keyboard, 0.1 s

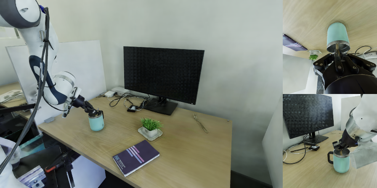R -306 479 799, 61 75 27, -41 0 91, 10. Camera 600, -1 41 91, 100 2 0

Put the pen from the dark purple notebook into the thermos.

> x10
